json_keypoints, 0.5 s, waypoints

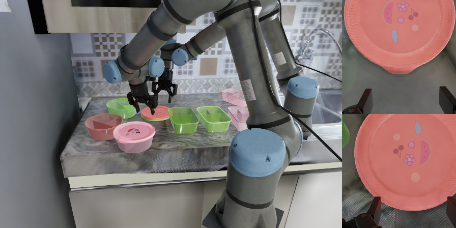R 616 -131 49, -6 26 -96, 98 18 -2, 74. L 581 44 56, 2 -28 -96, -98 -21 4, 75. Camera -108 779 492, 54 -74 -41, -80 -59 0
{"right": {"points": [623.8, -162.6, 164.9, 569.7, -139.7, 50.2, 662.4, -122.4, 48.7]}, "left": {"points": [578.4, 78.0, 170.7, 534.6, 34.2, 57.5, 627.6, 54.1, 53.8]}}

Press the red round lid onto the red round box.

{"right": {"points": [624.0, -180.1, 154.9, 572.8, -162.6, 37.8, 665.7, -145.3, 37.9]}, "left": {"points": [582.1, 49.9, 154.1, 539.5, 15.0, 37.2, 633.5, 32.5, 36.9]}}
